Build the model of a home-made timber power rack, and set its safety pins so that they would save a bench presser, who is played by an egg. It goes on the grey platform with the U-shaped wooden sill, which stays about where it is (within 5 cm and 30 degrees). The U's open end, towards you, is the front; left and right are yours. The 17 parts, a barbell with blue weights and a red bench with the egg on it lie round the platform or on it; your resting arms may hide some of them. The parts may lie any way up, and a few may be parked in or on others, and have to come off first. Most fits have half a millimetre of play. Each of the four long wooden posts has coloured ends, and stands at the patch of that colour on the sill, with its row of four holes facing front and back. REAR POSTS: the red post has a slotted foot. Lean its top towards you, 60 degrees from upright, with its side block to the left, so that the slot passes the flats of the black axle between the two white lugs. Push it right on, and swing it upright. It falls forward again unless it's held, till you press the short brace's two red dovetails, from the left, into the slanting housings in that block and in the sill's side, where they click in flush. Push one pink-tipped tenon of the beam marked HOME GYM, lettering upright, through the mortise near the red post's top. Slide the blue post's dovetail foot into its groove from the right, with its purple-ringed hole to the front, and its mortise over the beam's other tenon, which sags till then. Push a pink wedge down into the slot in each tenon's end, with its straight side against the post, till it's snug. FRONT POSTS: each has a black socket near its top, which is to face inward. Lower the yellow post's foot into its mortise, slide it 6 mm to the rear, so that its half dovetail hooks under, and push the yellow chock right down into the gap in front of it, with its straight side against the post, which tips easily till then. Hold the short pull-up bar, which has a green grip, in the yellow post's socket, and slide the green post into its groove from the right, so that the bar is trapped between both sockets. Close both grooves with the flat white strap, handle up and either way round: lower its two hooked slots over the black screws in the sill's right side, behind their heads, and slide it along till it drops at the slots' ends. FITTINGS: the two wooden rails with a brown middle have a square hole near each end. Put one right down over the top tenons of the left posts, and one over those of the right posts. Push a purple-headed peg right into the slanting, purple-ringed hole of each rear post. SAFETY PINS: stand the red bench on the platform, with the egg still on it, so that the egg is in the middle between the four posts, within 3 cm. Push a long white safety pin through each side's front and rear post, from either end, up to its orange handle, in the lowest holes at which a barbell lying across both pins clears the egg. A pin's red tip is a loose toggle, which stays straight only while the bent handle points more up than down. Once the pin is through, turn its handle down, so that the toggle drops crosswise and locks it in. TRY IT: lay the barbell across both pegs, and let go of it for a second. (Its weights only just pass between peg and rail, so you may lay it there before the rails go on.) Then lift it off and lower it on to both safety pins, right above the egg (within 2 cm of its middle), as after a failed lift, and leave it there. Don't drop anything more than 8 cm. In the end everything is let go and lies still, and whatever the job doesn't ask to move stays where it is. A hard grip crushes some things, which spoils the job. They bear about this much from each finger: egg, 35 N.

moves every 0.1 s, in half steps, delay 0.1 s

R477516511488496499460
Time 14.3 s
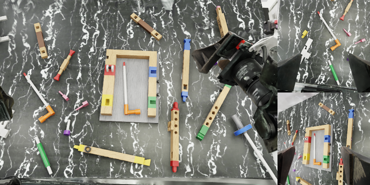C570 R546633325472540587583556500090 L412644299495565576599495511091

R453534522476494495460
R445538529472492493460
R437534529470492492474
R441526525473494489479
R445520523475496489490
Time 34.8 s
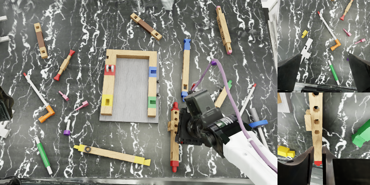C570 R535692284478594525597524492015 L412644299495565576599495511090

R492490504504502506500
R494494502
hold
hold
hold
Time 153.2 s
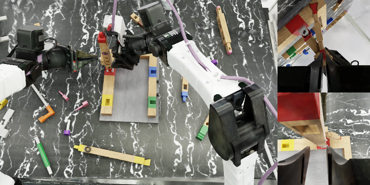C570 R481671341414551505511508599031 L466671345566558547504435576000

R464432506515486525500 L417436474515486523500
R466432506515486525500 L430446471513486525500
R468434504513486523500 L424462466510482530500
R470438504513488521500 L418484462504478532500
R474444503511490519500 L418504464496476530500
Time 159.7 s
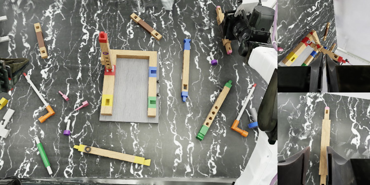C570 R583687387486547587599502514031 L430639324514558581517418555000

R523538487492512496500
R517534487492508498500
R509522490494504498500
R504506496
hold
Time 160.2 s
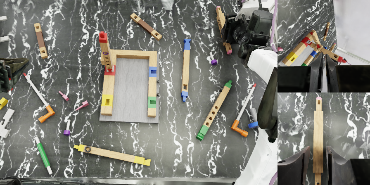C570 R587692385493551586600500508031 L430639324514558581517418555000

R496496500
R496496500
R494496500
R496496500
R496496500
R496496500
R496496500
R496496500
R496496500
R496496500500498502520
R496496500500498502520
R496496500500498502515
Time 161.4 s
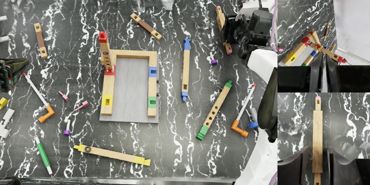C570 R587692385493551586600500508049 L430639324514558581517418555000

R496496500
R498496500
R498496500
R500496502
R496502508
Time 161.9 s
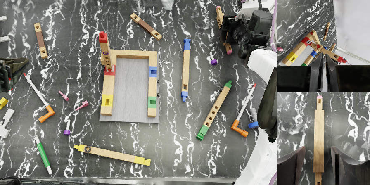C570 R586692385491551586600501509050 L430639324514558581517418555000

R493510516
R491516522502498500500
R495520526
R495520522
R495520520
R495516522
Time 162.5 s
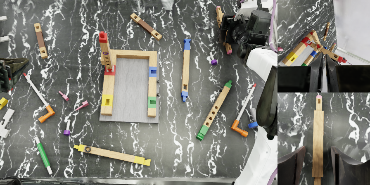C570 R586695386491552585600501509050 L430639324514558581517418555000

R495512524
R495514524
R495516524
R495514522
R495510520
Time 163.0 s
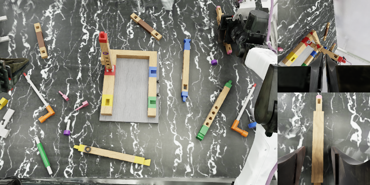C570 R586697388491552585600501510050 L430639324514558581517418555000

R495506516
R497502516
R497502514
R497502514
R497502512
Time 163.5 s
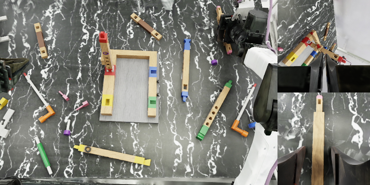C570 R586698389491552585599501510050 L430639324514558581517418555000

R499500510
R502496508
R504494506
R504496504
R504498500
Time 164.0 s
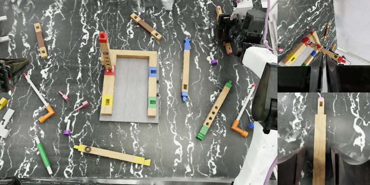C570 R585698390490550586599501511050 L430639324514558581517418555000

R504500500
R504502498
R504502498
R504502498
R504502498
R502502498
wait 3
R500502498500500500460
R500502498500500500460
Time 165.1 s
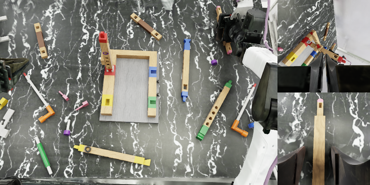C570 R586698391491550586599501510041 L430639324514558581517418555000

R500502498500500500469
R500502498500500500490
R500502498500500500490
R500502498500500500490
hold
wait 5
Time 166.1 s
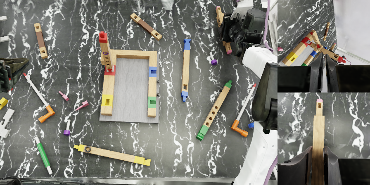C570 R586698391491550586600501510020 L430639324514558581517418555000

hold
R500482498
R500462498
R486442497498494498490
R472422495496488498490
R445412491494474496490
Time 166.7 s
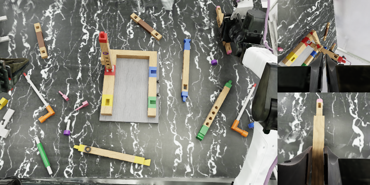C570 R585697390491551585600501510020 L430639324514558581517418555000

R419404490494462492490
R418404496498460492490
R408402493500454492490
R407404487502450492490
R423412486502456494490
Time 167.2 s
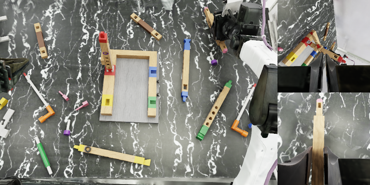C570 R573693387477558578596500528020 L430639324514558581517418555000

R419408482504454494490
R413404478504450496490
R421404478506454496490
R414398472506452498490
R410396467506450498490
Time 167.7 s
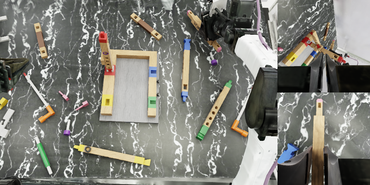C570 R560689383462562569588500548020 L430639324514558581517418555000

R420400468506454500490
R416398462506452502490
R414400454506450502490
R424404456506454502490
R419398450506450504490
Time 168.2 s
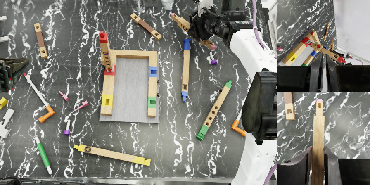C570 R547683378449564557575500567020 L430639324514558581517418555000

R417394444508450506490
R423396444508452508490
R421394436506452508490
R418390432506450510490
R424394432506452510490
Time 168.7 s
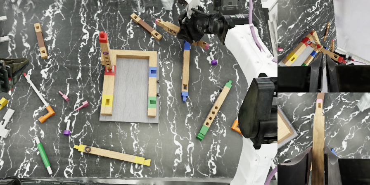C570 R535676370437564544558502582020 L430639324514558581517418555000

R424392424507450512490
R426390418507450514490
R428390416507452516490
R419378400507446520490
R436392417507458518490
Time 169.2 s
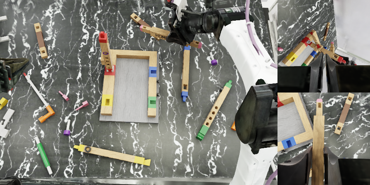C570 R524668360426561528538503593020 L430639324514558581517418555000

R429382405507452520490
R438392413505458520490
R444398419505462518490
R450408426503468518490
R461414434503474516490
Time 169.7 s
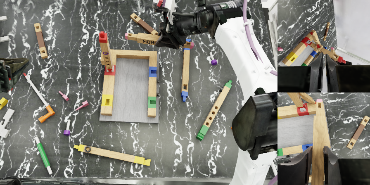C570 R514659351419557514519503598020 L430639324514558581517418555000

R467418444503478516490
R473420449505480516490
R478424455505484514490
R476426459505486514490
R474426459505486514490
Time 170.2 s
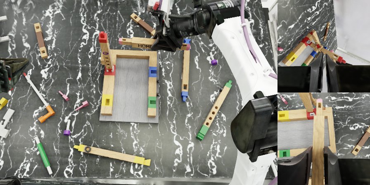C570 R511657347418556510514504599020 L430639324514558581517418555000

R470426459503486514490
R468426460503486514490
R474428461503488514490
R480432463503488514490
R486436467501490514490
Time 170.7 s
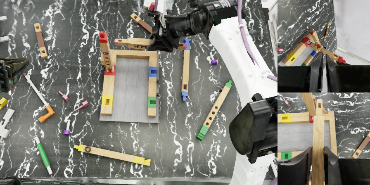C570 R508655346417555508511503599020 L430639324514558581517418555000

R488436467501490514490
R488436467501490514490
R488436469501490512490
R490440470503492512490
R491454478503494510490
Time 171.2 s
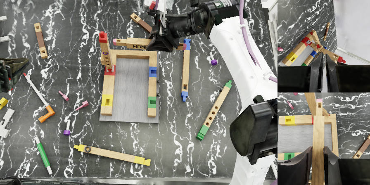C570 R507650344415552507509503600020 L430639324514558581517418555000

R495480482500496506490
R498506492
R500524500494498498490
R500528502494500496490
R500526504494500496490
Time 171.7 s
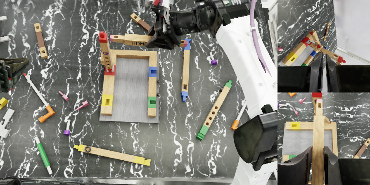C570 R507644342413549506507501600020 L430639324514558581517418555000

R500526506494502496490
R500524506
R500522506
R500514506
R502508504
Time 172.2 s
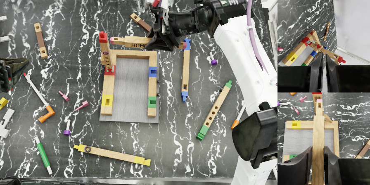C570 R506647342413549504507503600020 L430639324514558581517418555000

R502502502
hold
hold
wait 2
R498500500502500498490
R494498498
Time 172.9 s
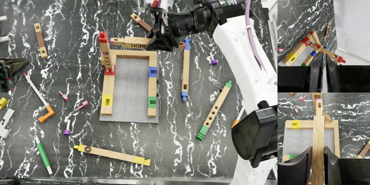C570 R507647342414550504507503600020 L430639324514558581517418555000

R490498495502498500490
R490498495
R490498495502498500490
R492496496502498500490
R494496496
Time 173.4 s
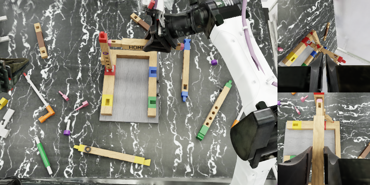C570 R504647341414550503505503600020 L430639324514558581517418555000

R494496496
R496496498
R498496500
R496496502500498502490
R494498506
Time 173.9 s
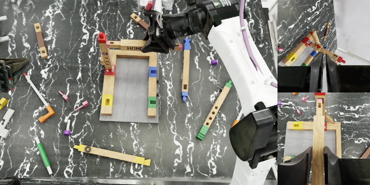C570 R504647340414551502505503600020 L430639324514558581517418555000

R492496506
R490496505
R492496502
R494496502
R494496502
R494496502
R494496502
R494496502
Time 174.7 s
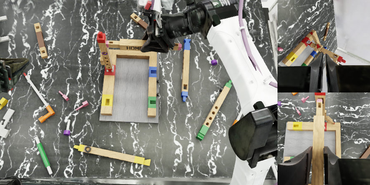C570 R503647341414550502504503600020 L430639324514558581517418555000

R496496502
hold
hold
hold
hold
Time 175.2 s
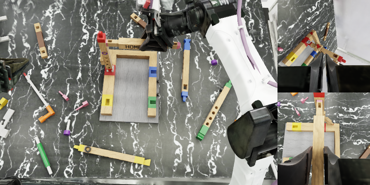C570 R502647341414550502504503600020 L430639324514558581517418555000

hold
R492496496498498498490
R486492497
R478494499
R476496497
R478494499
R474496499
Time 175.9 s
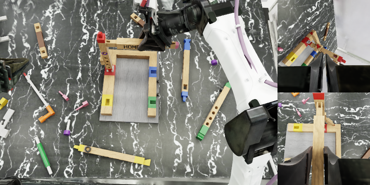C570 R501647341414551501504505600020 L430639324514558581517418555000

R468496500
R462496500
R464496500
R464498500
R464498500504496504490
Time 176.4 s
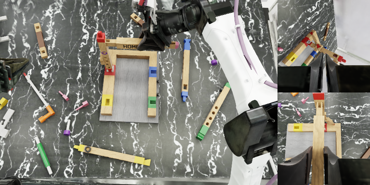C570 R501646341415553502506506600020 L430639324514558581517418555000

R464498500504496504490
R464498500504496504490
R464498500504496504490
R466498500504494504490
R466500500504494504490
R466500500504494504490
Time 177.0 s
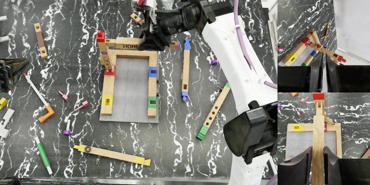C570 R501646341415553502507506600020 L430639324514558581517418555000

R466500500504494504490
R466500500504494504490
R466500500504494506490
R466500500504494506490
R466500500504494506490
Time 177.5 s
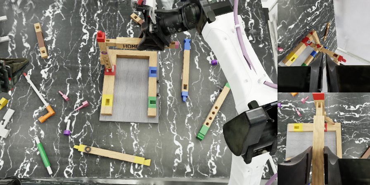C570 R501646341416554502507506600020 L430639324514558581517418555000

R478500499504494506490
R488498499504494504490
R486500499504494506490
R482500499506494506490
R476500499506494506490
R468500500504492506490
R462500500504492506490
R456500500506492506490
R454500500506494506490
R450500499506494506490
R444500499506492506490
R442500499506492506490
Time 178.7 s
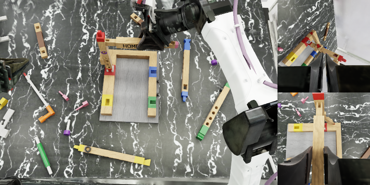C570 R500646341416554503507506600020 L430639324514558581517418555000

R446500501506492506490
R448500501506492508490
R452502500506492508490
R454502500506492508490
R454502500506492508490
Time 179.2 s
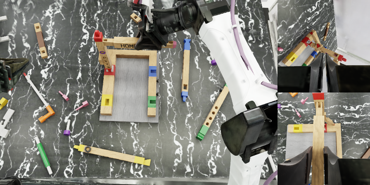C570 R499646341416554503508507599020 L430639324514558581517418555000

R454502500506492508490
R454502500506492508490
R454502500506492508490
R454502500506492508490
R454502500506492508490
R454502500506492508490
R454502500506492508490
R454502500506492508490
R500500500500500500490
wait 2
R490500499
R486500499
R486498499
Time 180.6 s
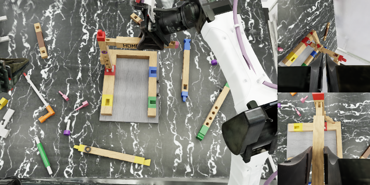C570 R501646342417555503509508599020 L430639324514558581517418555000

R486500499
R486500499
R486498499
R486498499
R480498501508488508490
R476496501513478513490
R474496497513484513490
R471496489511492511490
R488496491509498512490
R502496494506500510490
R496492494504494504490
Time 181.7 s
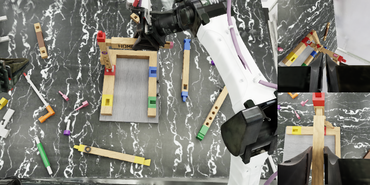C570 R497647342414551502505504600020 L430639324514558581517418555000

R494488494502488498490
R494486490502492498490
R493484486502496498490
R495490488506496506490
R500494492507494512490
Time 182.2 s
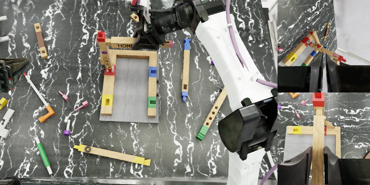C570 R497647342415552501504505600020 L430639324514558581517418555000

R500494492507494512490
R498490494504492508490
R496488496504490504490
R496488492502494504490
R493488488502498504490
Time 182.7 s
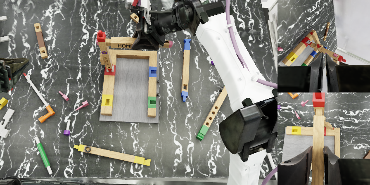C570 R497647342414552500503504600020 L430639324514558581517418555000

R493490486
R493490488
R493490488
R493490488
R493490488
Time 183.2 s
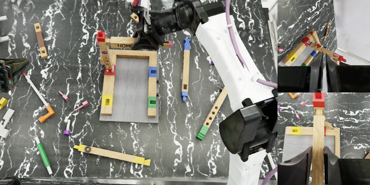C570 R497647342414551501503504600020 L430639324514558581517418555000

R493490488
R493490488
R494490490
R494490490
R496490492
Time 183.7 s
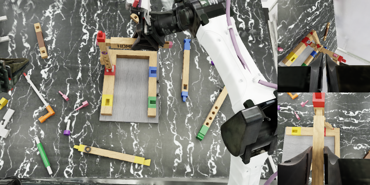C570 R497647342414551501503503600020 L430639324514558581517418555000

R496490492
R496490492
R496490492
R496492492
R496492494
R496492494
R496492494
R496492494
R498492494
R498492494
R498492494
R498494496
R498494496
R498494496
R500494498
R500494498
R500494498
R500494498
R500494498
R500494498
R500494498
R500494498
R500494498
R492494498
R486494497502496502490
R486494499
R482494497
R476494497502496504490
R476496497502496504490
R472498501500498502490
